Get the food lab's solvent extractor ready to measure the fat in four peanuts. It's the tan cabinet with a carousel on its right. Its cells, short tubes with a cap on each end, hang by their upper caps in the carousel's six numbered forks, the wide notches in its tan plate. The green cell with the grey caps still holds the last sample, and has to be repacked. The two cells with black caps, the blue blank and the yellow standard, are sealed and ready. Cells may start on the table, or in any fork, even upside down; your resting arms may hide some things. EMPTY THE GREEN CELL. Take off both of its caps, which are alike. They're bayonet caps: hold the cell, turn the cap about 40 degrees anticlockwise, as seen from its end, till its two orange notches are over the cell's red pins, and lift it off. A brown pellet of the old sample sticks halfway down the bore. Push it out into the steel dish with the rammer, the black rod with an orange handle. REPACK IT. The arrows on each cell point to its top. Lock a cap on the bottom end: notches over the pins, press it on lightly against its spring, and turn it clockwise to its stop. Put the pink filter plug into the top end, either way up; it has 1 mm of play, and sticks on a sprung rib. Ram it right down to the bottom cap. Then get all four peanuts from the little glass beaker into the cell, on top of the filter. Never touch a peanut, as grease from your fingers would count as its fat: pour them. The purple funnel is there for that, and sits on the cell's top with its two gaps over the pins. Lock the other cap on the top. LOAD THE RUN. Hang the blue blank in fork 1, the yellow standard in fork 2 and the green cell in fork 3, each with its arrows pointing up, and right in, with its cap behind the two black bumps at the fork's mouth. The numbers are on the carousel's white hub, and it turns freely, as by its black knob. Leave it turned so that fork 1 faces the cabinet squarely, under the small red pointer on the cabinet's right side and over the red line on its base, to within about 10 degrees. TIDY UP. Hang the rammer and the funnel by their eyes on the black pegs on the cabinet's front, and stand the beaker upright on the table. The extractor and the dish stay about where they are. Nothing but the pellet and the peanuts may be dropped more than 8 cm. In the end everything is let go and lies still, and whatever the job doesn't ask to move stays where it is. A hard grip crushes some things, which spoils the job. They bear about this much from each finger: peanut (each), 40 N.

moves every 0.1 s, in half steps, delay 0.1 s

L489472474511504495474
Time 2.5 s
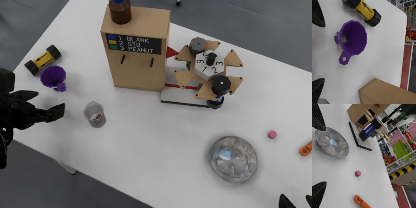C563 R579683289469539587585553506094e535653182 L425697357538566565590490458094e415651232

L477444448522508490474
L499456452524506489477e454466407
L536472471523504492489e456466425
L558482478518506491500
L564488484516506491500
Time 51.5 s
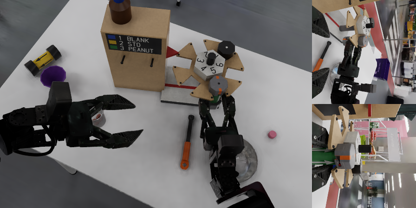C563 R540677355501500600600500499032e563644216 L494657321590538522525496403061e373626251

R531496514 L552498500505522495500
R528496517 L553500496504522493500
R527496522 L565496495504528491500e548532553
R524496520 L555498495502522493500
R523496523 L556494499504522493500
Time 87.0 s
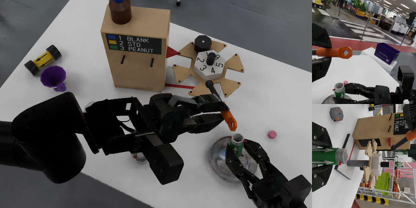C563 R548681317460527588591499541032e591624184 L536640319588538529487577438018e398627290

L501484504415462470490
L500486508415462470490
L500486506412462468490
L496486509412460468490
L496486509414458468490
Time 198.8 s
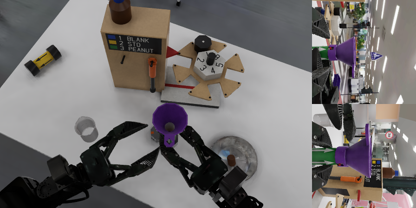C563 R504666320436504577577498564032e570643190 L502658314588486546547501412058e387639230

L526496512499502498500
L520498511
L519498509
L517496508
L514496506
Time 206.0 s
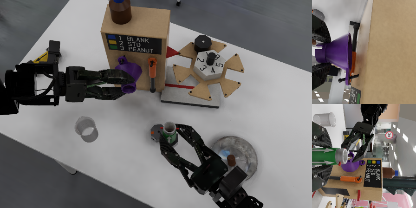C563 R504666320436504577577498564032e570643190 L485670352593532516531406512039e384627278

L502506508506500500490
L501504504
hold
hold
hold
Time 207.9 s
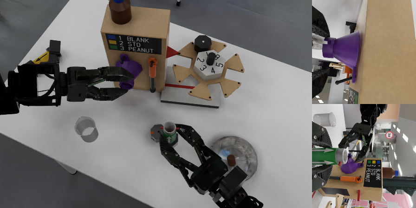C563 R504666320436504577577498564032e570643190 L484671352593532517530405510061e383627277

L444482493
L445482490
R500474500 L465490495
R500450500 L487498499
R502436501 L516490477509492502500
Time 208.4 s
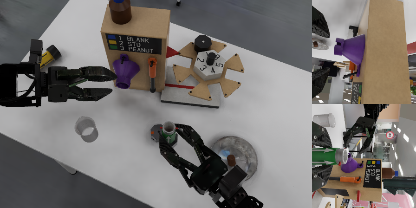C563 R503662320436504577577499564032e572642190 L475668351593532518531405509061e377623272

R504442501 L533484456516486506500
R504456501 L537486444514490505500
R503476503 L534482451513486503500
R503492503 L538480448516482504500
L536482449513488503500
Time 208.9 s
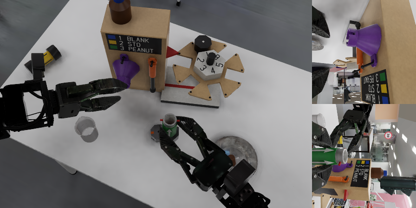C563 R503654320436504577577498564032e575640189 L483664340587533535535406501061e374627258

L518488474542508516500
L503494495573524532500e495496497
L498496499583530537500e491490505
L499498498581532538500
L499498498580532536500
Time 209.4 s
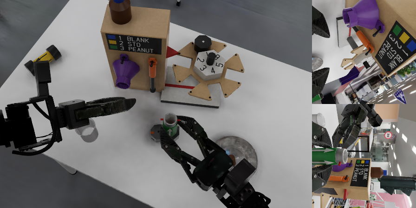C563 R504654320436504577577498564032e575640189 L485663338586532539550435444061e374628250

L503500495580532536500
L511532480551510527500
L519558470523490514500
L520556466508490506500e525534454
L519552470508488506500e530534452
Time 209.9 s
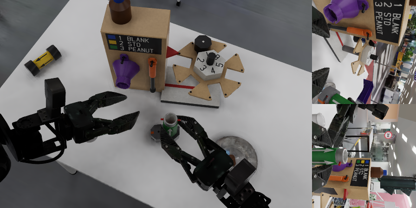C563 R504654320436504577577498564032e575640189 L488670335582533547556475421061e374629246

L518558476512484507500
L522562467510486506500
L522566467510484508500
L521564471513484509500
L521558471508488508500
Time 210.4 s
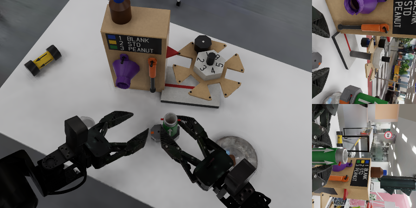C563 R504654320436504577577498564032e575640189 L492684329571531564569490428061e382636235

L514538482505492505500
L511530487505494503500
L509528489505494503500
L509528487505494503500e527514478
L506522490505494503500e524512481
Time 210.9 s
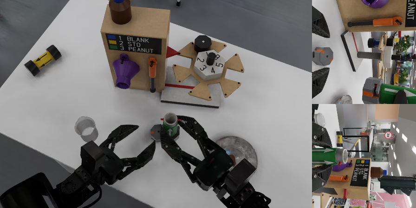C563 R504654320436504577577498564032e575640189 L495691326565529570574496433061e389640230

L504520493503494503500
L504518493
L505514495502498501500
L503514495503496503500
L505514495
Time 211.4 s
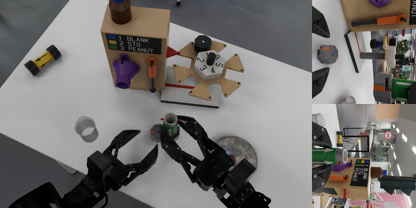C563 R504654320436504577577498564032e575640189 L496695325562528573576499435061e393642227

L505510495502498501500
L502506499
L501504498
hold
hold
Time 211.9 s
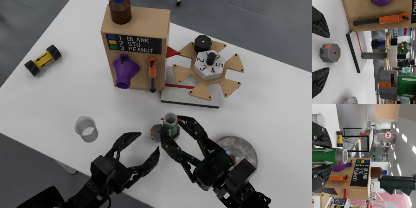C563 R504654320436504577577498564032e575640189 L496696324561528574577501436061e396644227

L510516514
L519526524
L523524525
L517518516
L514512513
L514508513e504506524
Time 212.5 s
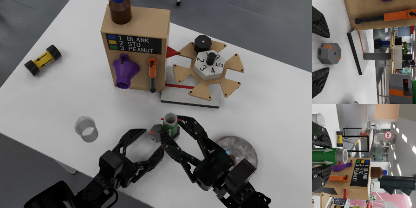C563 R504654320436504577577498564032e575640189 L500701329561528574577501437061e400646231

L514506513e503506524
L510506512
L509506510
L509504510
L508504508
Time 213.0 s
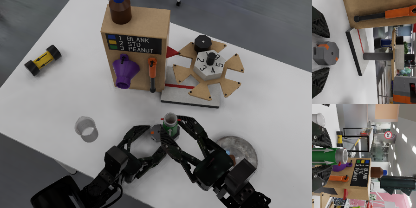C563 R504654320436504577577498564032e575640189 L503702332561528575577501437061e402648235

L508506506
L505506503498502501473e497500513
L504504501498502501473e495500512
L500502500500502500479
L500500500500502500489
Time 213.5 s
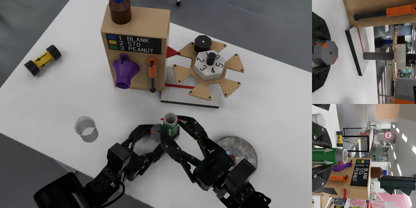C563 R504654320436504577577498564032e575640189 L504703333561528574577500436046e402648236

L498502501500500500489
L500500500500500500489
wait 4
L500480500
L500460500
L497448503
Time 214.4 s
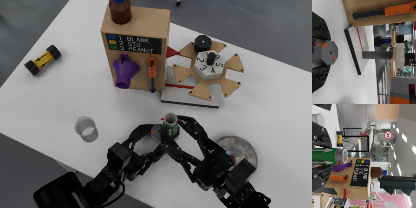C563 R504654320436504577577498564032e574640189 L504701332562528573577500436046e401648236

L496450501
R502530499501514502490 L496470501
R504560501501528502490 L496488501
R492560494499520502490 L496502501
R492552494499518502490 L479500477500504500490
